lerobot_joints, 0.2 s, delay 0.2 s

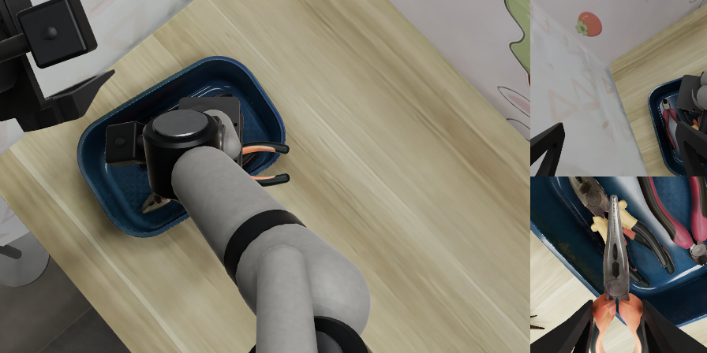R joints -95 -9 -104 -88 29 30 -44, 320 144 103, 5 -4 -100, 66 75 0, 38. L joints -139 107 -118 -141 76 47 9, 279 255 371, 79 2 -61, -30 -85 -43, 89. Camera 218 -56 1017, 14 16 -98, 75 -66 0
{"right_j1.pos": -95.3, "right_j2.pos": -9.0, "right_j3.pos": -104.2, "right_j4.pos": -87.7, "right_j5.pos": 28.6, "right_j6.pos": 29.9, "right_j7.pos": -44.5, "right_grip.pos": 42, "left_j1.pos": -139.4, "left_j2.pos": 107.3, "left_j3.pos": -118.2, "left_j4.pos": -141.2, "left_j5.pos": 75.5, "left_j6.pos": 47.1, "left_j7.pos": 9.4, "left_grip.pos": 99}

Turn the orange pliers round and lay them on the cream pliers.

{"right_j1.pos": -95.2, "right_j2.pos": -10.0, "right_j3.pos": -104.9, "right_j4.pos": -87.8, "right_j5.pos": 15.9, "right_j6.pos": 17.6, "right_j7.pos": -47.6, "right_grip.pos": 0, "left_j1.pos": -139.4, "left_j2.pos": 107.3, "left_j3.pos": -118.2, "left_j4.pos": -141.2, "left_j5.pos": 75.5, "left_j6.pos": 47.1, "left_j7.pos": 9.4, "left_grip.pos": 99}
